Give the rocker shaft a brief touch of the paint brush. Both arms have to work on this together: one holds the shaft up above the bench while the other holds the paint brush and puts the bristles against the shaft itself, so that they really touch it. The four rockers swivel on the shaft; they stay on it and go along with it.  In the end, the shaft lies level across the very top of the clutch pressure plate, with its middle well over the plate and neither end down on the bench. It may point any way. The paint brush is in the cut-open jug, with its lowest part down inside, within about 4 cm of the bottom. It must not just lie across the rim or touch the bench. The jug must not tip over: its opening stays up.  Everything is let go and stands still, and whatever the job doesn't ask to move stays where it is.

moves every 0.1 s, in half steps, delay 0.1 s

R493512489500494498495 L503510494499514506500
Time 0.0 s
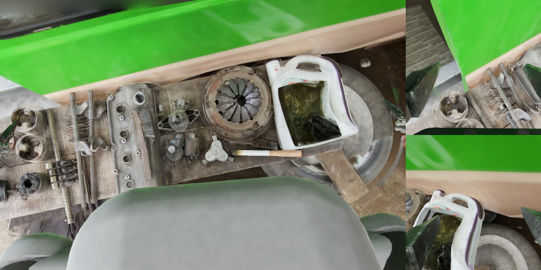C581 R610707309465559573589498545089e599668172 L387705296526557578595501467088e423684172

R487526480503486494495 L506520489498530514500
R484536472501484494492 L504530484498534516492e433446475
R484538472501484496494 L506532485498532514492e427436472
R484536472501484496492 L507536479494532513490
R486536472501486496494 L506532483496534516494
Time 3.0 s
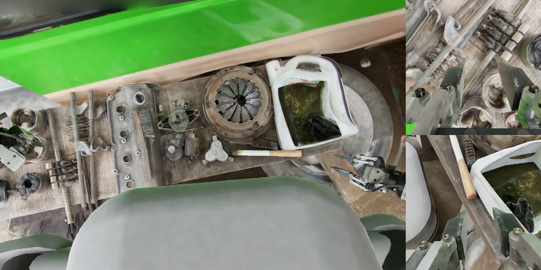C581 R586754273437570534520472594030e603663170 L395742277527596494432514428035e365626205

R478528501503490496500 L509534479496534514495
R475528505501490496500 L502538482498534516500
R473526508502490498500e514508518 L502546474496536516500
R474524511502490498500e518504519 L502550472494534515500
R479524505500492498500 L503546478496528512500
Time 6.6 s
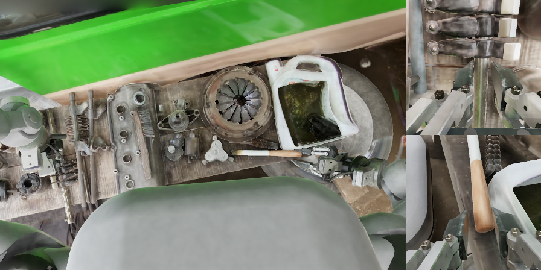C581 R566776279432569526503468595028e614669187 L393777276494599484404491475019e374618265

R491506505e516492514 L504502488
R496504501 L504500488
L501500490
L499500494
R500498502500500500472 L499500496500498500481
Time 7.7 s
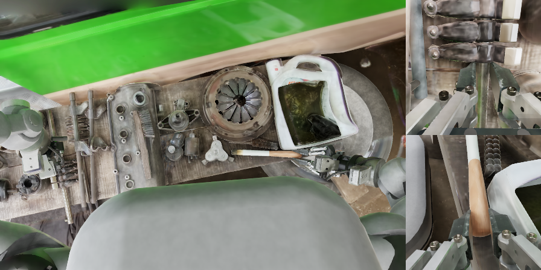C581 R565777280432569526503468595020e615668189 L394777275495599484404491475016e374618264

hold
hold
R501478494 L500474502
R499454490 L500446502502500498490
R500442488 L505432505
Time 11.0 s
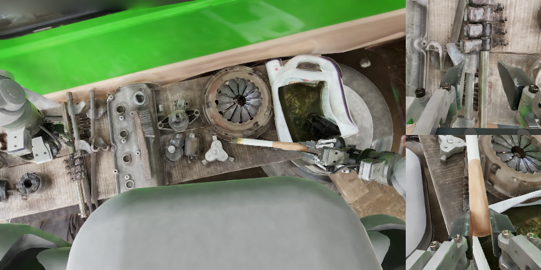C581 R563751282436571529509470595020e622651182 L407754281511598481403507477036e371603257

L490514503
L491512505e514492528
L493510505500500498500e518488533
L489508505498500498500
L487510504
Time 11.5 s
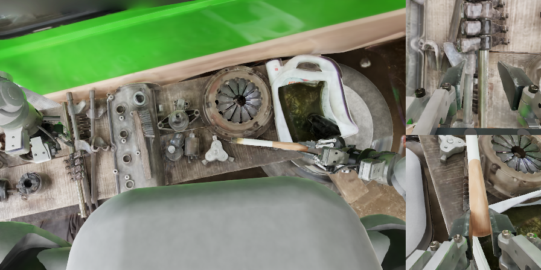C581 R563751282436571529509470595020e622651182 L406757282514597481403510477036e374603261

L492508503500502498500
L495504503e512494518
L497502504e512492518
L494500501
L496500501
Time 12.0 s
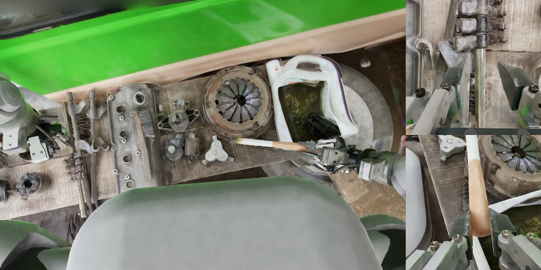C581 R563751282436571529509470595020e622651182 L405758282515597480403511478036e375602264

L497498504
hold
hold
hold
hold
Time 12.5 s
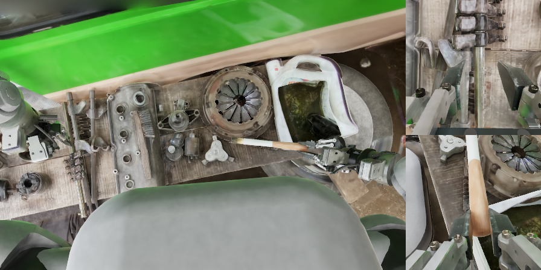C581 R563751282436571529509470595020e622651182 L405758283515597481403511478036e375603264

L500508498498498500485
L501516496498496500485
L501520496498496500488
L503520496e518508531
L502520498e519506535
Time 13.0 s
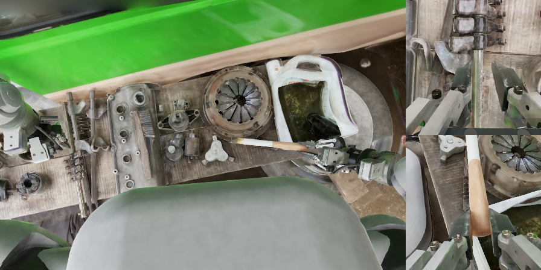C581 R563751282436571529509470595020e622651182 L405761282516597480404511476022e376604265

L499520492
L501522490
L503514494
L504512499
L504516499e513508522
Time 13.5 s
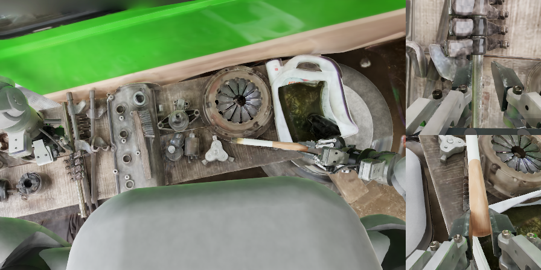C581 R563751282436571529509470595020e622651182 L405765281516597480404510475021e378606270

L505514497e515506524
L499512494
L499512494
L499514494
L499512494
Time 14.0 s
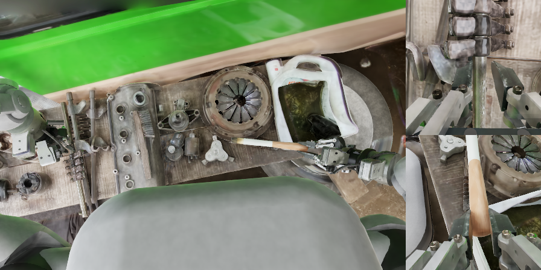C581 R563751282436571529509470595020e622651182 L406768281516597480404511475021e380608273

L499512492
L499508494
L497504494e509502511
L497502495e509500511
L497502495498500502479
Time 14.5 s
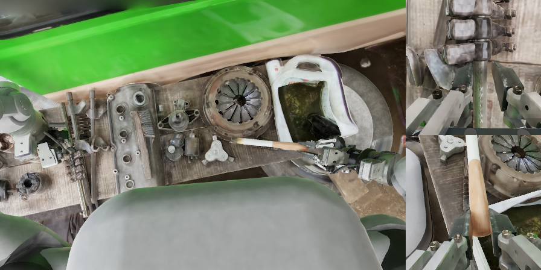C581 R563751282436571529509470595020e622651182 L406769280516597480404511475021e381609274

L498502498498498500479
L496502499498500500484
L496502499500500502484
L498502500500500502484
hold
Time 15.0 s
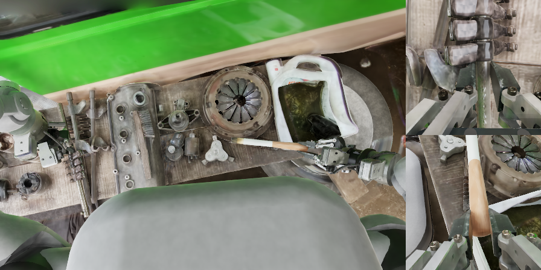C581 R563751282436571529509470595020e622651182 L406769280516596480404511475016e381609275

hold
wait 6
L496494497
L496486497502498500490
L494472497506498503490
L500462500506498501490
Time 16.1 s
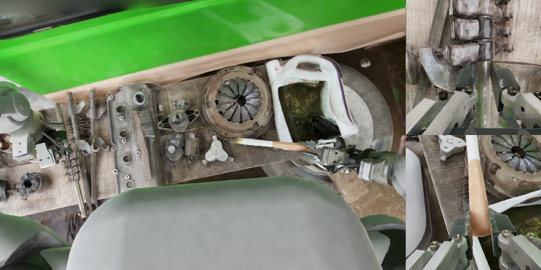C581 R563751282436571529509470595020e622651182 L404768279514597481404509475016e381607274

L504456499504498501490
L504454501504498503490
L506450501
L508448499502498500490
L508468501
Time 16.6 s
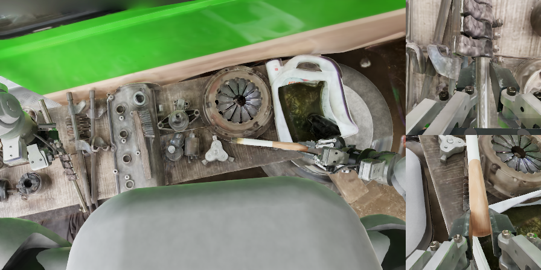C581 R563751282436571529509470595020e622651182 L402757279511598484404507474016e378598267

L512488500
L510496499
L510496501
L510496501
L508496501
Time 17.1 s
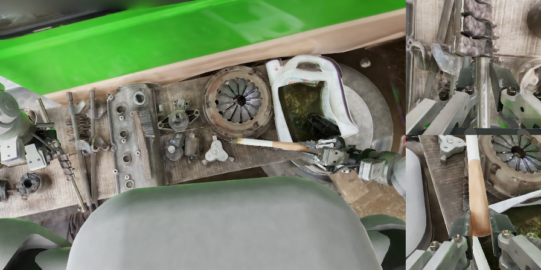C581 R563751282436571529509470595020e622651182 L402755279511598485404506474016e378595265

L506498501
L504498501
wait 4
L501502496
L499504492
L497506490
L497506490
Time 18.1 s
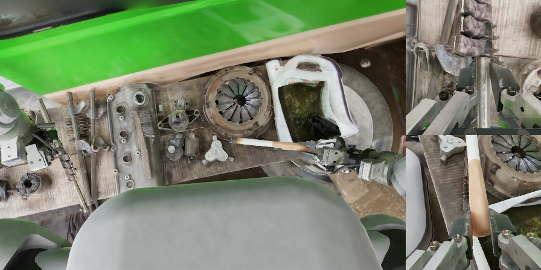C581 R563751282436571529509470595020e622651182 L403755278512598485404507473016e377595265

L497506490
L498506488500502502490
L498506488
L498506488
L495506489
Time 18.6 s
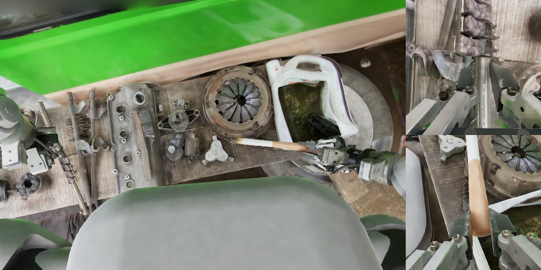C581 R563751282436571529509470595020e622651182 L403756277511598485404507474016e377596265

L493506489
L496508487498500502490
L498506488
L497506490
L495506491
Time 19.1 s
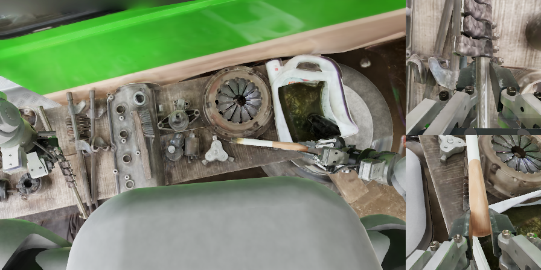C581 R563751282436571529509470595020e622651182 L403757274511598484404507473016e377597264

L496506487
L496506487
L495506489
L495508489
L495508489498500502490
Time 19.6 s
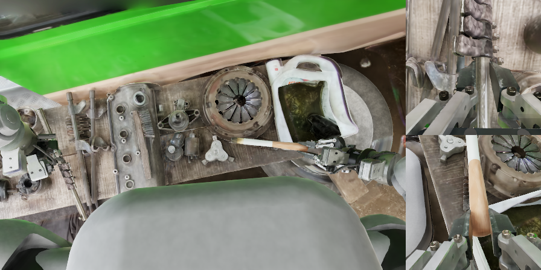C581 R563751282436571529509470595020e622651182 L402758273511598484404506474016e376597264

L495508495
L492510501
L493506505
L495506505
L495508509
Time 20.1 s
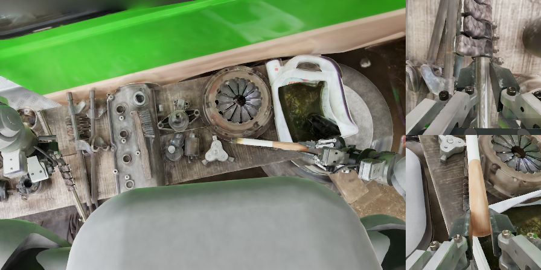C581 R563751282436571529509470595020e622651182 L402760272511598483404506473016e377599265

L492508511
L489508509
L487508508
L487510508
L487510508
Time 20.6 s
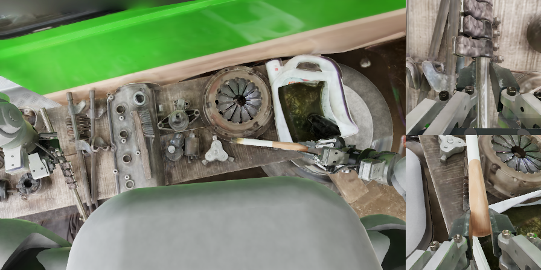C581 R563751282436571529509470595020e622651182 L402761274511598483404507473016e377600266

L489508507
L489508507
L489510509
L489512509
L489508507
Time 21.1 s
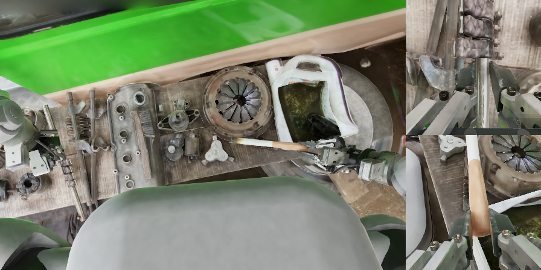C581 R563751282436571529509470595020e622651182 L402762276511598483404507473016e378601268

L489508505
L489510507
L489512507
L489510505
L489510505
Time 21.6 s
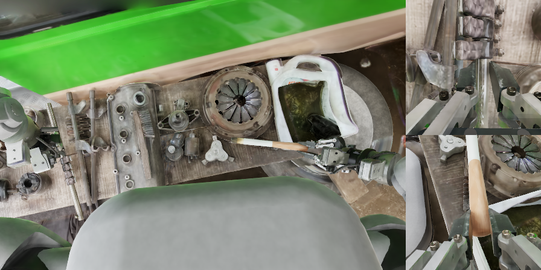C581 R563751282436571529509470595020e622651182 L401764278511598483404506473016e378603269

L489510505
L489510505
L489512505
L489512505
L500500500500500500490
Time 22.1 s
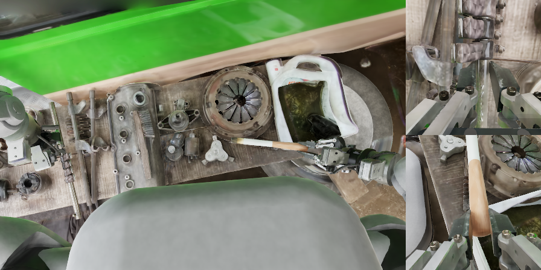C581 R563751282436571529509470595020e622651182 L401766279511598483404506473016e379604270

L500500500
hold
L496502499
hold
L496506499500500500514
L498508500
L496512497497500504500
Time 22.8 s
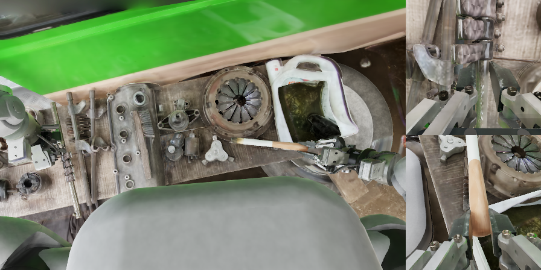C581 R563751282436571529509470595020e622651182 L401766279512598484404507473024e379605272

L497516495495500503493
L494518497494502503489
L495518495493502505491
L496516497
L499516496
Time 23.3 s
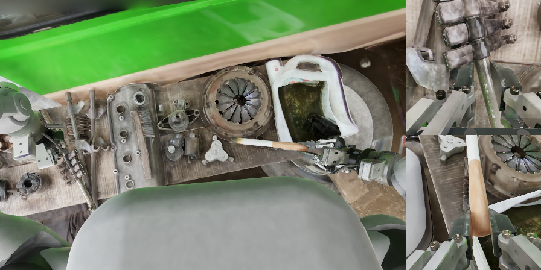C581 R563751282436571529509470595020e622651182 L401770279509597479404503473018e381608275

L499512492
L501506490
L501502494500500500482
L501502494500500500482
L503502494500500500483
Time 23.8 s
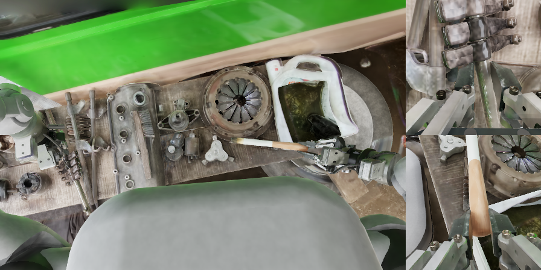C581 R563751282436571529509470595020e622651182 L401771278509597479404503473018e382609276

L503502494
L501502494
L501502494
L501502494
L501496494
L501490494
L501480496
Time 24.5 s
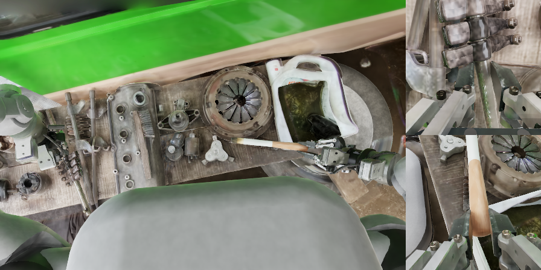C581 R563751282436571529509470595020e622651182 L402770277509597479404503473018e381608275

L498472502
L498468502
L498468500
L498480500
L500492502
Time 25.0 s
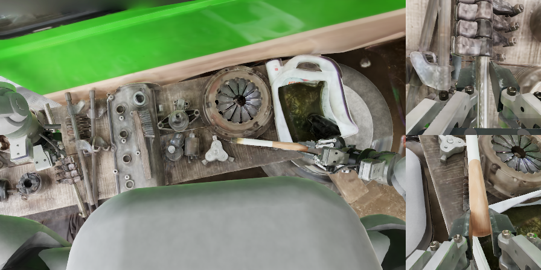C581 R563751282436571529509470595020e622651182 L401764277509597479404503473016e380604273

hold
hold
hold
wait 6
L494500499500496500490
L490500497500492500490
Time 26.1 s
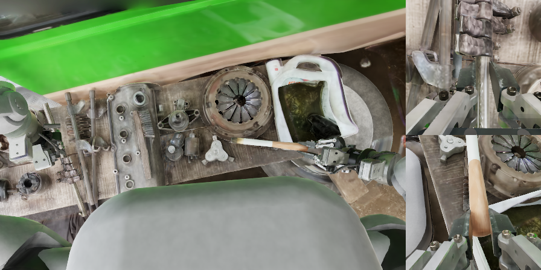C581 R563751282436571529509470595020e622651182 L401764278509597479404503473016e380603272

L488500496500490502490
L492500499
L492502501500494500490
L488502500500492500490
L486502498500492502490
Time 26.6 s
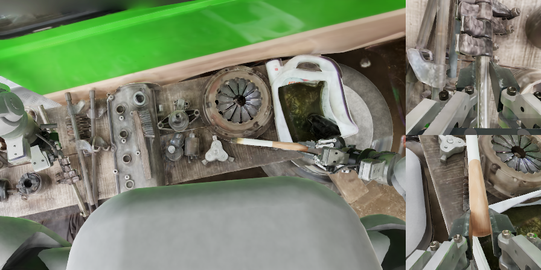C581 R563751282436571529509470595020e622651182 L400764277510597479406503467016e379603271

L488506500
L492510503
L494514503
L500500500500500500490
L500500500
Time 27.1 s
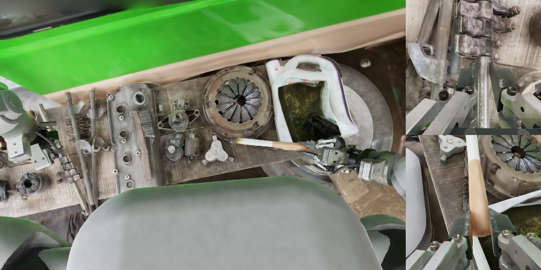C581 R563751282436571529509470595020e622651182 L400764278511597480407503465016e379604271

hold
hold
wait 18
L494498497500498500490
L487498492502494500490
L483498490502492500490
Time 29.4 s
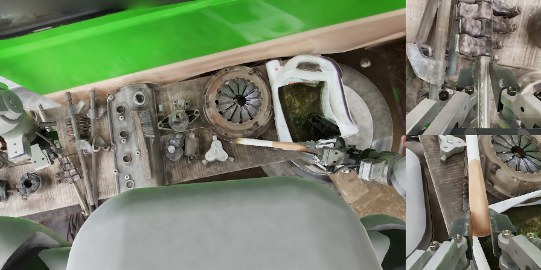C581 R563751282436571529509470595020e622651182 L399764277511597480407503463016e379603270

L482496487500494500490
L485496490500494500490
L487496490500494502490
L496500497500500500490
L506506503500508500490
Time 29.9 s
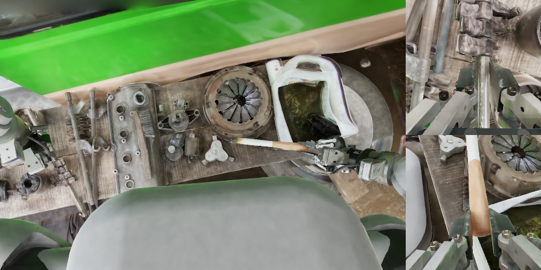C581 R563751282436571529509470595020e622651182 L395764275511598481409502459016e377603268

L512510504500512500490
L512510504500512500490
L511510506500510500490
L511512508500510500490
L509516507500508500490
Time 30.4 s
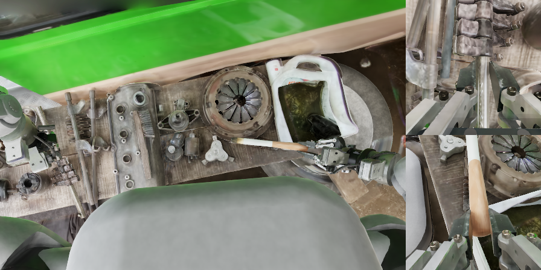C581 R563751282436571529509470595020e622651182 L398766276509597480405502468016e379605271

L507516505500508502490
L505516505
L503518505500504502490
L499520504
L500520502
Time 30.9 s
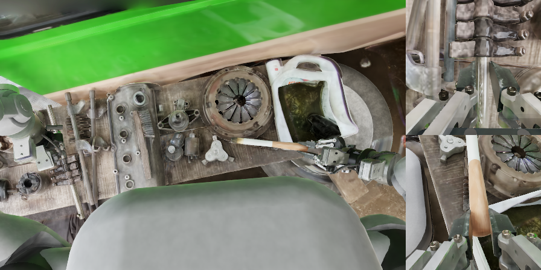C581 R563751282436571529509470595020e622651182 L400770278507598479404501473016e382608275

L498518502
L498514500
L500500500
L500500500
L502488500
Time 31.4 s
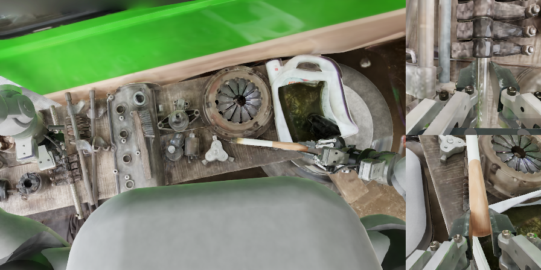C581 R563751282436571529509470595020e622651182 L399773278507598479404501473016e382611276

L500490498
L502492498
L503498496
L503498496
L501498496
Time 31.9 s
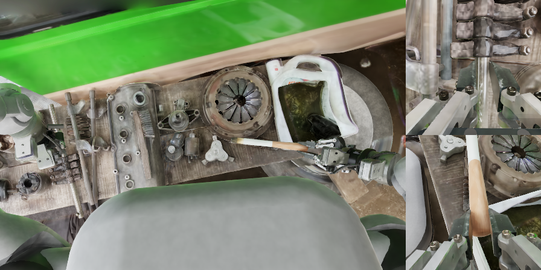C581 R563751282436571529509470595020e622651182 L399771279507598479404501473016e382609276

L501502496
L501504496
L500504498500500500514
L500502500500500500506
hold
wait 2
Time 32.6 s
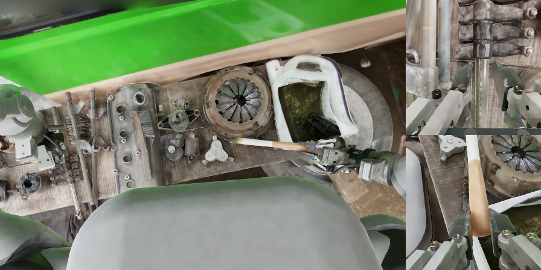C581 R563751282436571529509470595020e622651182 L399772278507598479404501473022e382610276

hold
L500510502
L499518504498500502500
L499512504
L499510504
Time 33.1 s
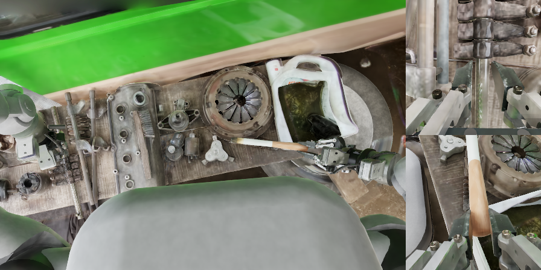C581 R563751282436571529509470595020e622651182 L399774278506597478404500473022e383612277

L498512500
L500512498
L500508500
L502504498
L503504496
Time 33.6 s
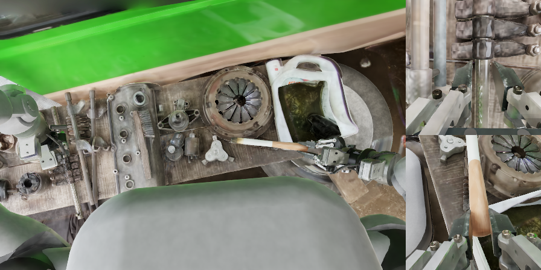C581 R563751282436571529509470595020e622651182 L399776278506597478404500473022e383614278

L503504492
L504502488
L503500490500500498478
L501500494500500500478
L503500496500500500485
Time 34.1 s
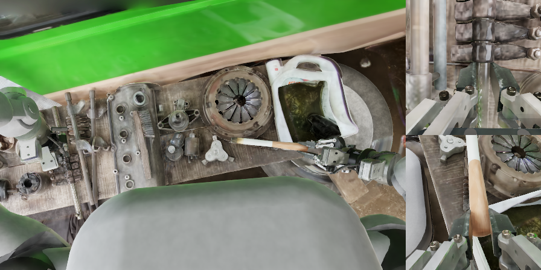C581 R563751282436571529509470595020e622651182 L399776278506598479404500473016e383614278

L503500496500500500485
L501500496498500500485
L501500496
L503500496
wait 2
L500494498
L500490498
L500480500
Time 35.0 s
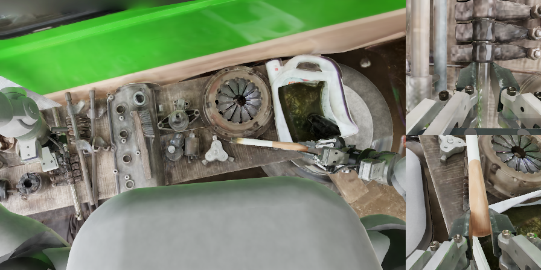C581 R563751282436571529509470595020e622651182 L400776277506597478404500473016e383613278

L498472502
L498464502
L498458502
L497454504
L497452504
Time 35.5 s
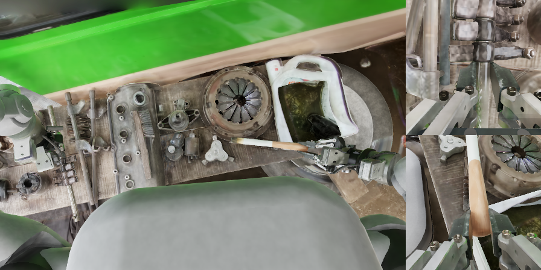C581 R563751282436571529509470595020e622651182 L399768276506597478404500473016e382607275

L498454502
L500456502e488464470
L500474502
L501490504
L499498504
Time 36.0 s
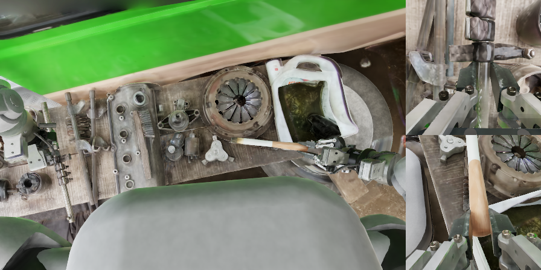C581 R563751282436571529509470595020e622651182 L399760276506597478404500473016e379600270

L497498504
L497498504
hold
hold
hold
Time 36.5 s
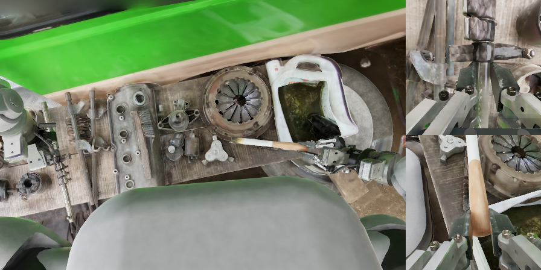C581 R563751282436571529509470595020e622651182 L399759277506597478404500473016e379599269

hold
R497488506500502500490 L500474500
R494478511498504500490 L500450500
R494472515498504498490 L512436502498500498490
R496472516 L522434501
R494472513500502498490 L536438505498500498490
R496476512498504498490 L546442506e527448508
